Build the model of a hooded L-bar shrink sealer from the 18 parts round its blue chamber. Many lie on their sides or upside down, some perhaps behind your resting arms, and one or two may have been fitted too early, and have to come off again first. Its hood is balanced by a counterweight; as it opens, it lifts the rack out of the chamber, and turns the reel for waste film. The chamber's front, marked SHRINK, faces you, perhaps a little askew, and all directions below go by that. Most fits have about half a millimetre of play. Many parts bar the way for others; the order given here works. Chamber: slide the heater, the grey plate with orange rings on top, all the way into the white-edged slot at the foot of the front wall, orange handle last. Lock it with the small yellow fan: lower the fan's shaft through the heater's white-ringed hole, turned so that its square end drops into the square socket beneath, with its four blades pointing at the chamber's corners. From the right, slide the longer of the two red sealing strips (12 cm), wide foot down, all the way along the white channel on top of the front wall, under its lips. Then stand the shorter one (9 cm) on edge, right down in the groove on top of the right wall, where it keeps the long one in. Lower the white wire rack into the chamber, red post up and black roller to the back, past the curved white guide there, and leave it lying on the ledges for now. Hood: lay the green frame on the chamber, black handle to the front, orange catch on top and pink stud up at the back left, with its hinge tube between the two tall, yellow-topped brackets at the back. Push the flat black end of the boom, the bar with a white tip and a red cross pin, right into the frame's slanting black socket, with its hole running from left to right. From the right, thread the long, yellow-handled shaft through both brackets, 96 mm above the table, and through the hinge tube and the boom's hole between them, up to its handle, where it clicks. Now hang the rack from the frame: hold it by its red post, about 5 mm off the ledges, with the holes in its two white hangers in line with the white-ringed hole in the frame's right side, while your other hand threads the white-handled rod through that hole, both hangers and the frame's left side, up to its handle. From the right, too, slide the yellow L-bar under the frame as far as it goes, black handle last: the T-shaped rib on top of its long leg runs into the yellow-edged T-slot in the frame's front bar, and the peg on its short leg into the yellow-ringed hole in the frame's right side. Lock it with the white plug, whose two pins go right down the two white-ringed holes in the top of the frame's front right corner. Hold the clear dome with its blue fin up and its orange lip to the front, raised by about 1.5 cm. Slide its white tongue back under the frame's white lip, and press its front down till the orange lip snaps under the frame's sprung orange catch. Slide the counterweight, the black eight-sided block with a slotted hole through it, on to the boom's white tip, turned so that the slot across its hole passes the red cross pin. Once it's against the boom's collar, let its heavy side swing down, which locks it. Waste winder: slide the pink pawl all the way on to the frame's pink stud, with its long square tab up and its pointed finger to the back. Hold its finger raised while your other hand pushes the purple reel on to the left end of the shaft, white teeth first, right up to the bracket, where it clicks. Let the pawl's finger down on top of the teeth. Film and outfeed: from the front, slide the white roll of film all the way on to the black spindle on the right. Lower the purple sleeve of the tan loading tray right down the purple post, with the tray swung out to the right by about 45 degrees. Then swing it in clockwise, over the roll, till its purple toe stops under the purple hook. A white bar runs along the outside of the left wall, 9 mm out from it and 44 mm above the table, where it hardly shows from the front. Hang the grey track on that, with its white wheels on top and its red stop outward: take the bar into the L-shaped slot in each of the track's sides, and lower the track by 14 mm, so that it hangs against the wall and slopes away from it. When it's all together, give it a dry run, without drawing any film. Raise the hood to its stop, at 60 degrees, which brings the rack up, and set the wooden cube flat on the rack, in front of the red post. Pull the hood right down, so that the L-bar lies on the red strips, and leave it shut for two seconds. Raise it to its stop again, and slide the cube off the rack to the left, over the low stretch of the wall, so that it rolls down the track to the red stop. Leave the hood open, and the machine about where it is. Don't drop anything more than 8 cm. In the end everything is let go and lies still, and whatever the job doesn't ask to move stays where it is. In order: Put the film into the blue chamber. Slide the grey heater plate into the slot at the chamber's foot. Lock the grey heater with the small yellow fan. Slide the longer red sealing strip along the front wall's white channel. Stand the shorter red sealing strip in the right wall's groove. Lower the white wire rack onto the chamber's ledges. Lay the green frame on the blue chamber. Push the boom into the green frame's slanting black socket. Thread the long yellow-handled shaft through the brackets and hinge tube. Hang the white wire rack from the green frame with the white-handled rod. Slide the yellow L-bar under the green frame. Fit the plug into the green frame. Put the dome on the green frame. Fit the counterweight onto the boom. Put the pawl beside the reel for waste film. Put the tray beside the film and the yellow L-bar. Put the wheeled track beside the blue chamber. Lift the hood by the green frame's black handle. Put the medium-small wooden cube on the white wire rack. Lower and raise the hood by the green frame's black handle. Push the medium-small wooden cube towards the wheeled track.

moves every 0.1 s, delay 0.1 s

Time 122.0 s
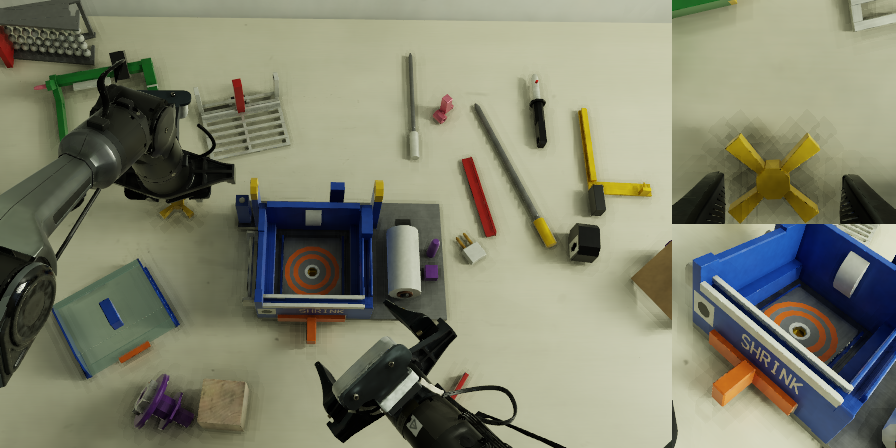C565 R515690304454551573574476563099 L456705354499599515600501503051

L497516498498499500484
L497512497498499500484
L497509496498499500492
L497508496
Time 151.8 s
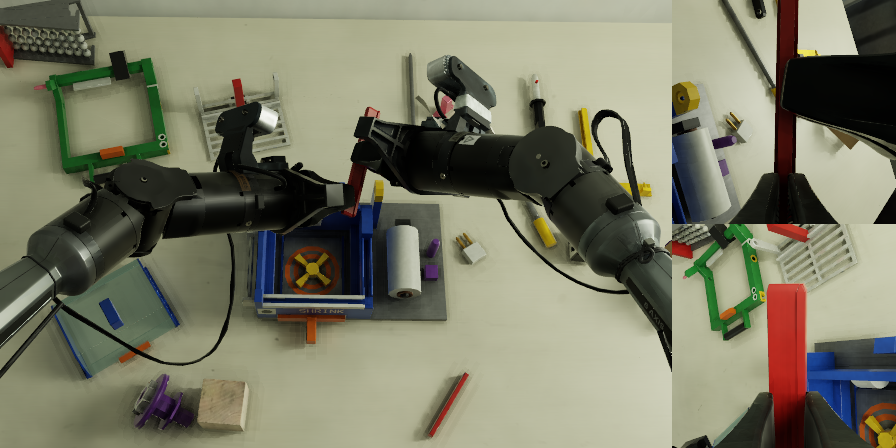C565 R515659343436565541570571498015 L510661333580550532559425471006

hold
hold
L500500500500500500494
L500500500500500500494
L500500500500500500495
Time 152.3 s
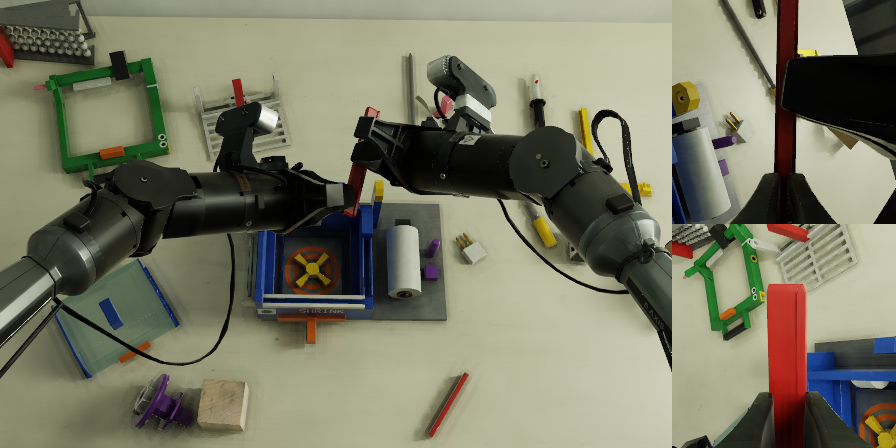C565 R515659343436565541570571498015 L510661333580550532559425471005

L500500500500500500495
L500500500500500500495
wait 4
R499500500500500500516
R500500500500500500516
R500500500500500500512
hold
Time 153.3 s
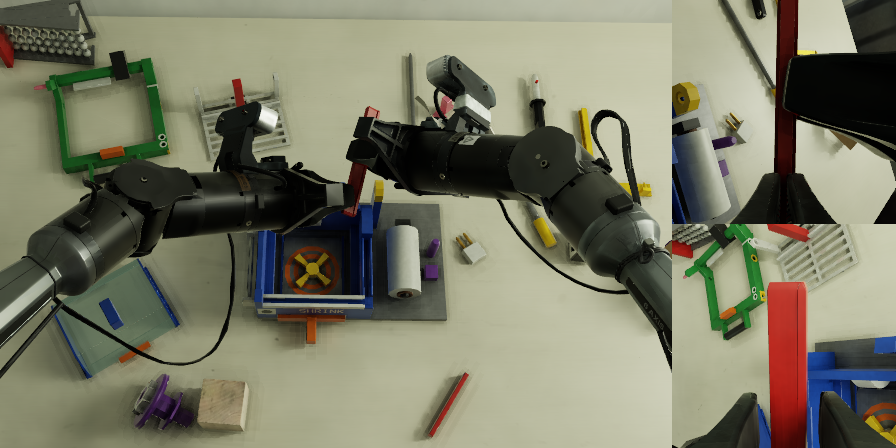C565 R515659343436565541570571499029 L510661333580550533559425471005

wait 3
R509493496
R518485491
R523480485
R527479483498500499500
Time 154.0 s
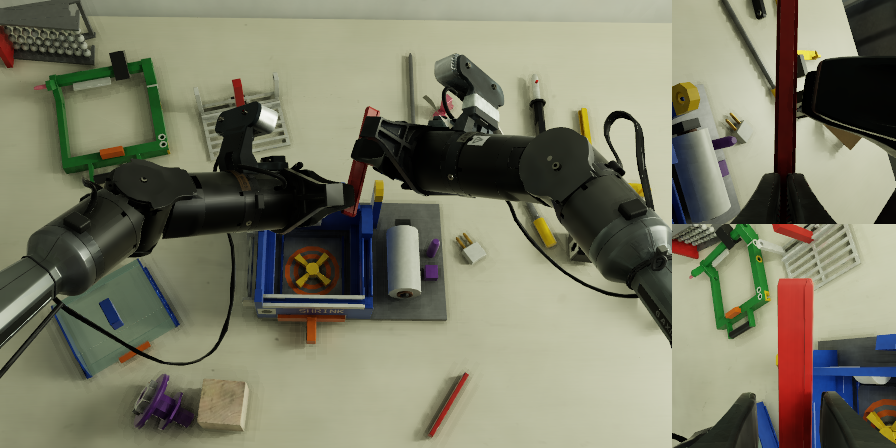C565 R518654341435563542570572500029 L510661333580550533559425471005

R519488488
R511497493
R505501497
R503501499
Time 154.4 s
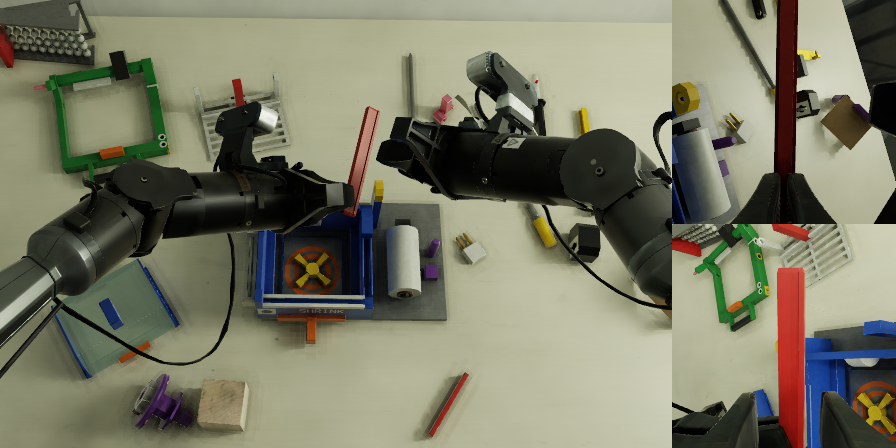C565 R522651338435564541570571499029 L510661333580550533559425471005

R503501499
R503501500
R503500500
hold
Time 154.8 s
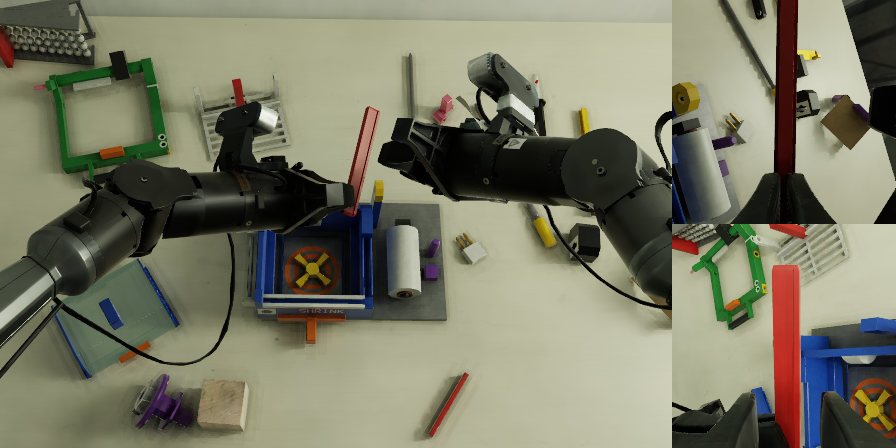C565 R523651338436565540570571498029 L510661333580550533559425471005

hold
hold
hold
R494497489502497497500
R489496477503494495500
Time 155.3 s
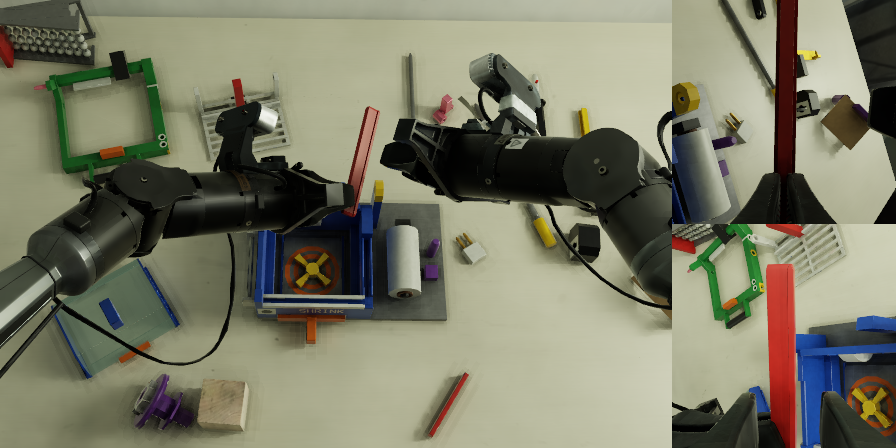C565 R523651337436565540571571498029 L510661333580550533559425471005

R486496465504490492500
R485498457504489491500
R487501454504488490500
R492503467502492493500
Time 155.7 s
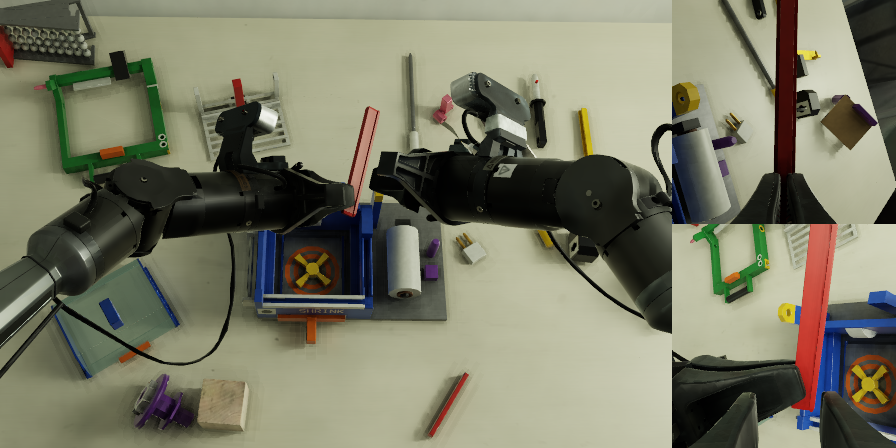C565 R519648324438569537577563512029 L510661333580550533559425471005

R495504467503491492500
R496504462505491491500
R496504457506489490500
R499506455507488489500
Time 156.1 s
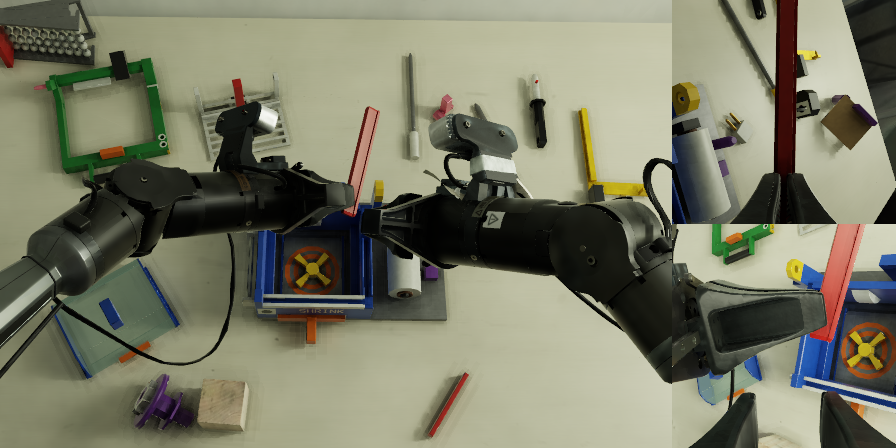C565 R517647314440572536580555522029 L510661333580550533559425471005

R503507456508488489500
R504508461507490490500
R508511462508490489500 L503502498501503502495
R511514462509489488500 L506504496503506504495
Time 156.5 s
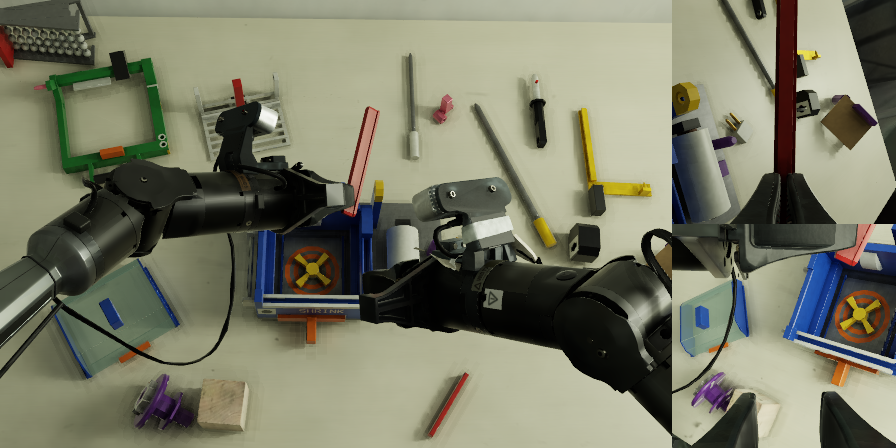C565 R519648300444575536582542539029 L510661334580551532559425470005

R511513469508491490500 L507505495503506504495
R514517472509490488515 L513509490504511506495
R517521471511488487515 L517513487507515509495
R520526472513487485519 L520516485509519512495
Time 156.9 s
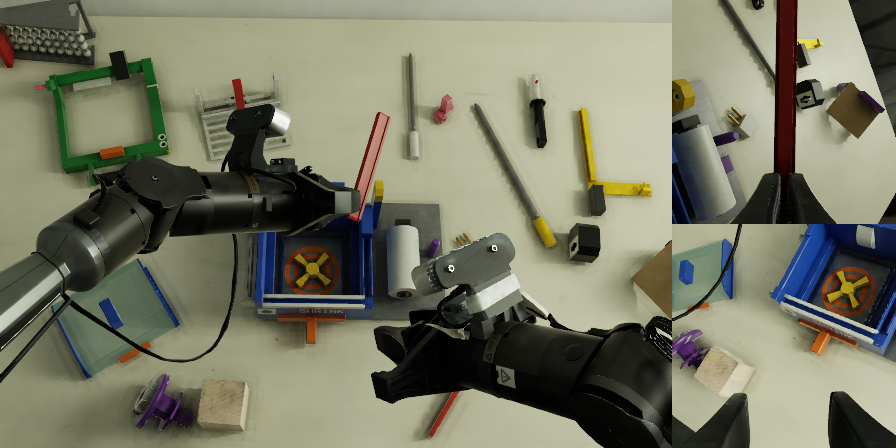C565 R523651291449577537581529551043 L513663332580554528560430462005

R522530475515487484512 L520518484510520513495
R521531482516487485517 L518519484510521513495
R520531486516487486512 L517519485510520513495
R518530491516486486517 L515520485510520513495
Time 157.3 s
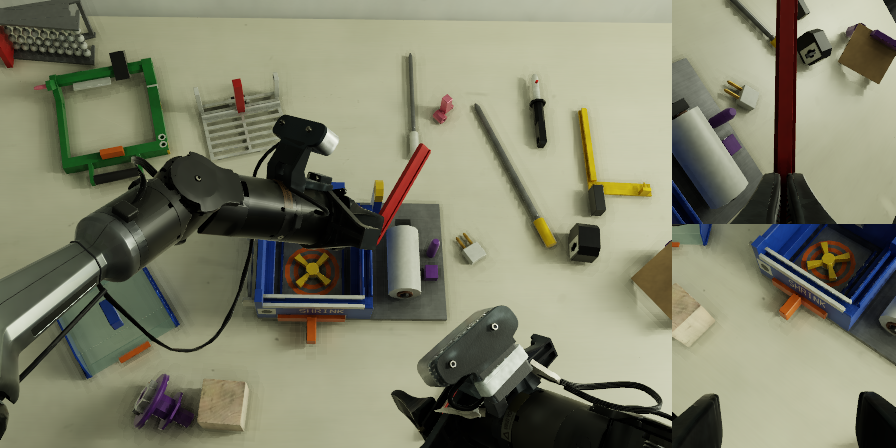C565 R530659284456578543575505566065 L520668327577562516558443442005

R516530493517486487512 L514520485510520513495
R513528496518486488517 L513521486510520513495
R511527498518486489512 L512521487510520513495
R508524500518485491517 L510521488510520513495
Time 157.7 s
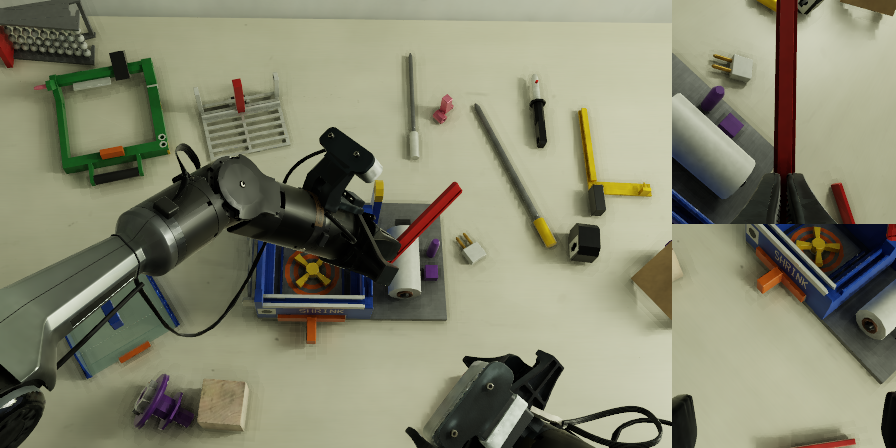C565 R535668282458574552560480577090 L525675322569572507549460422005

R507522500519484492512 L509521488510520513495
R504515500513489495506 L508522489511520513495
R502508501507495497500 L507522490511519513495
R501504501503499499500 L506522492511519513495
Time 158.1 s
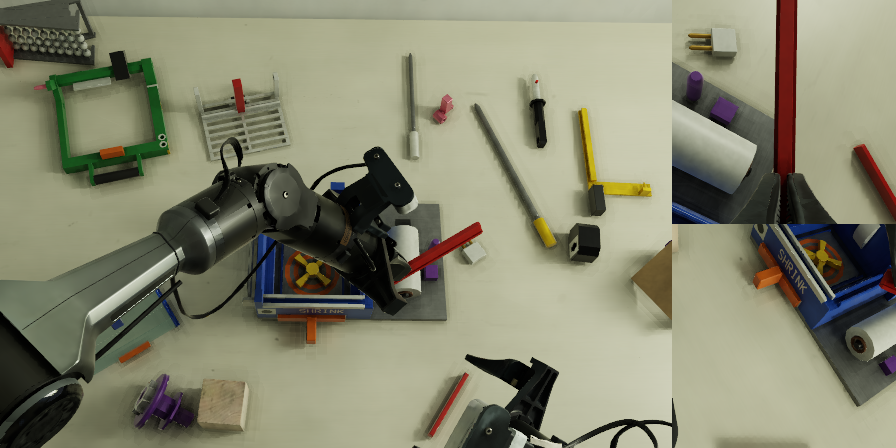C565 R535671282454569556550468580099 L528681319561579502537474411005

R501504500 L505521493511519513495
R501504500 L504521495511519513495
R502504500 L504520496511519513495
R501504500 L503520497512518513495
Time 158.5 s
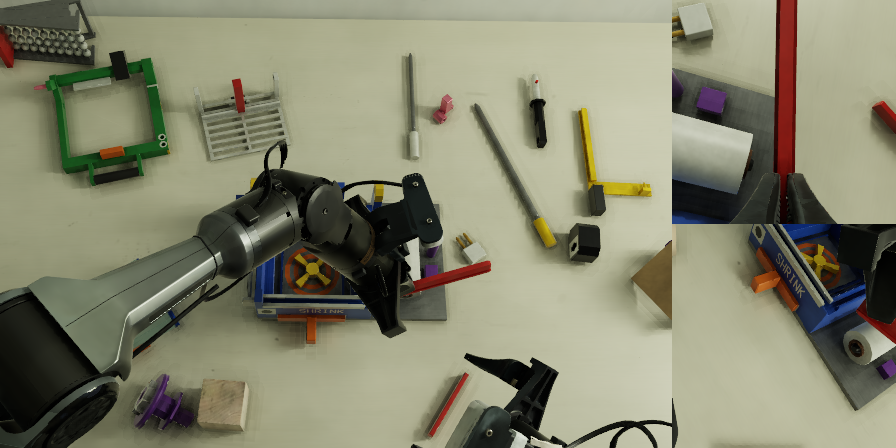C565 R535672282454568557550468580099 L529689317548588499517490402005

R501503500 L503518498511517513495
L502513499509512509495
L498510500505507506495
L495508501503504503495
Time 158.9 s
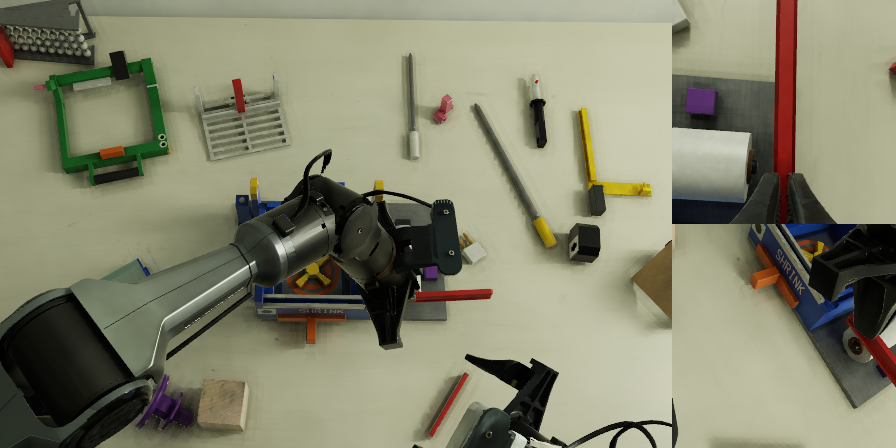C565 R535672282454568557550467580099 L530693316540591501504499400005

L494508502502502502495
L493510502502502502495
L493510502502501502495
L494510503502501502495
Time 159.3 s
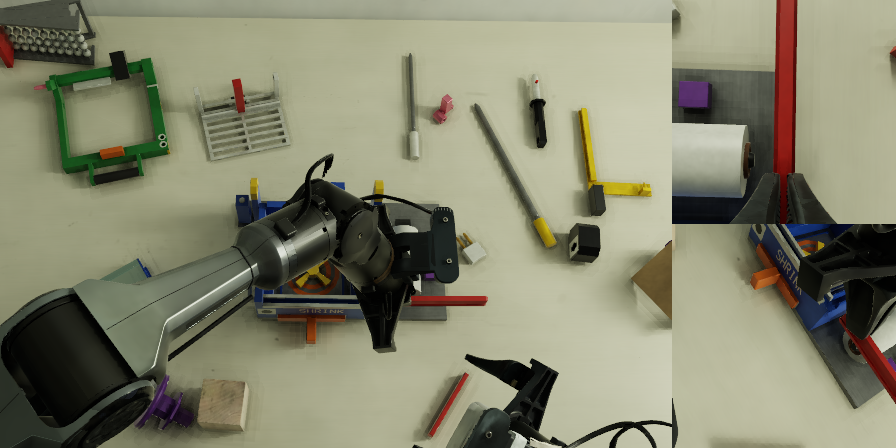C565 R535672282454568557550467580099 L529695316539592501502500400005

L495508503
L496506503
L497504503
L497504503
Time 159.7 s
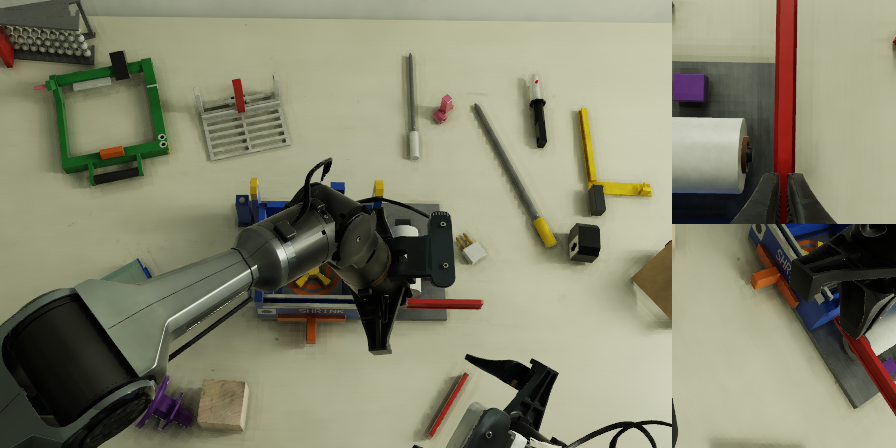C565 R535672282454568557550467580099 L528695315538592501501500400005

L498503503
L498503503
L498503503
L498502502
L499501501
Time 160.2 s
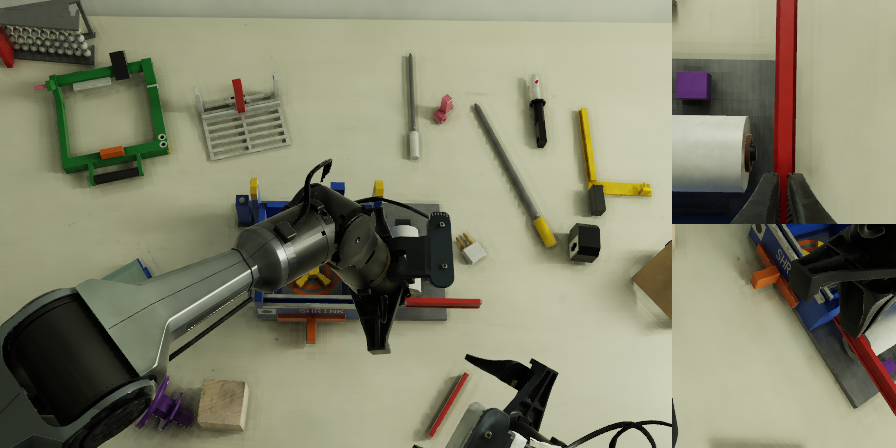C565 R535672282454568557550467580099 L528696316538592502501501400005

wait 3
L499499500500500500506
L498498500499500500500
L496498500
L494498499
L494498498
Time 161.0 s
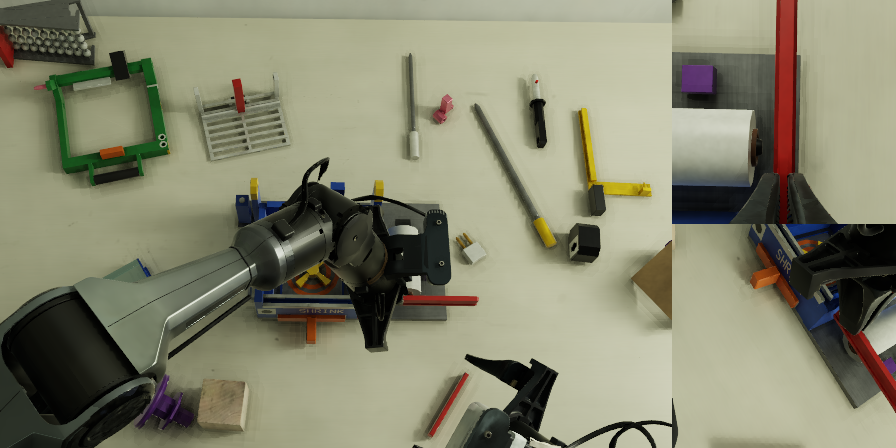C565 R535672282454568557550467580099 L526697317537593502501501400006

L495497498
L496497499
L496498499
L496500499
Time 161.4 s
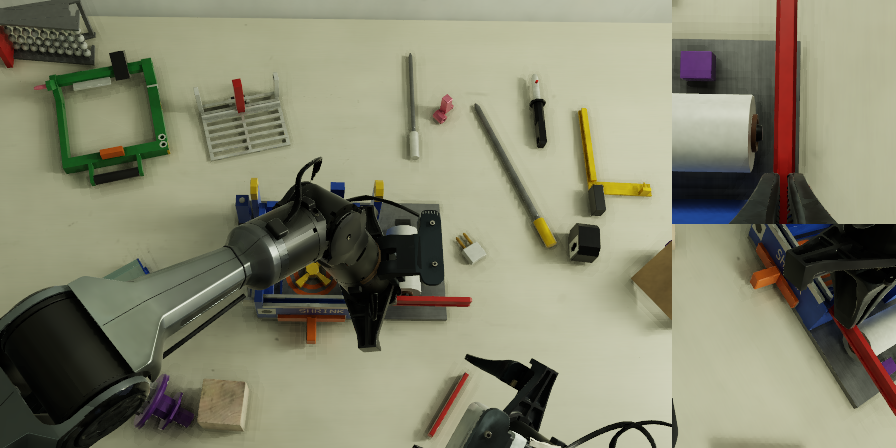C565 R535672282454568557550467580099 L525697317537593502501501400006

L495501498
L494500498
L492500498
L491500498
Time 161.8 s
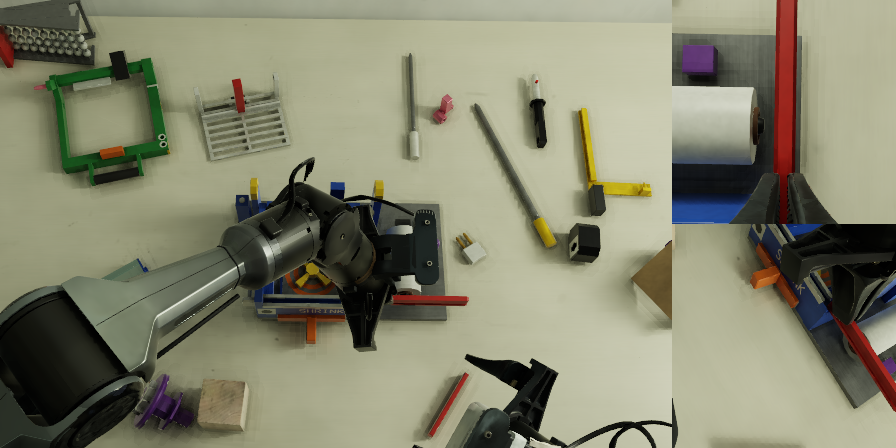C565 R535672282454568557550467580099 L524697317538593502501502400006

L491500498
L490500497
L487500497
L486500498
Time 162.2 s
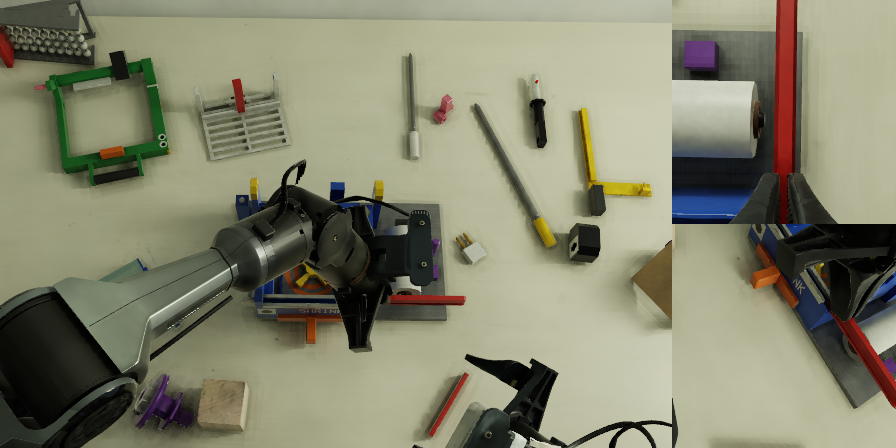C565 R535672282454568557550467580099 L523697317540592503501503400006

L483500498
L500500500500500500500
L500500500
hold
